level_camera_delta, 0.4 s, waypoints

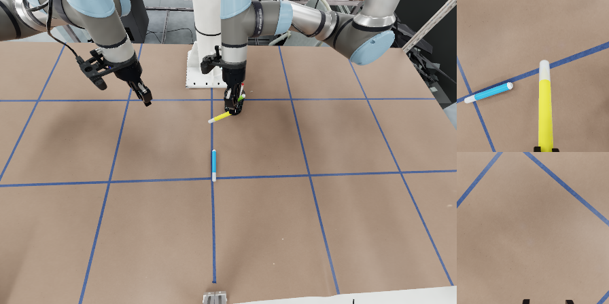R -266 507 426, -1 100 0, -69 -1 73, 40. L 44 543 421, 5 94 -33, 32 30 90, 15. Camera 703, 5 91 42, 100 -5 0

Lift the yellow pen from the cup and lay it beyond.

R500500500500500500501 L527546465488437526485
